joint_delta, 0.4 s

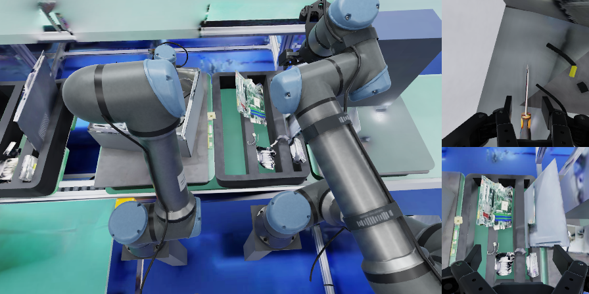R joints -72 -55 -113 -76 82 16, 377 -291 424, 45 -1 -89, -1 -100 0, 88. L joints -86 -113 -113 -38 102 -2, 564 191 46, 8 22 -97, 11 -97 -21, 40. Camera -178 -24 986, 47 -3 -88, -6 -100 0

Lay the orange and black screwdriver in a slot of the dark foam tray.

L504474493535499508460
